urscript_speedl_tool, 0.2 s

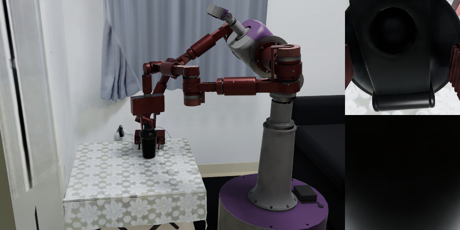R -120 854 1862, 1 6 -100, -100 -1 -1, 92. L -121 739 1859, 1 100 0, 94 0 35, 56. Camera 904, 0 34 94, 100 0 0

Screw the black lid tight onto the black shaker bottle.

speedl(in_tool([0.000, 0.000, 0.000, 0.00, 0.00, 0.00]), a=5) # right
rq_move(0) # right
speedl(in_tool([-0.001, 0.002, 0.000, 0.00, 0.00, 0.00]), a=5) # left
rq_move(96) # left
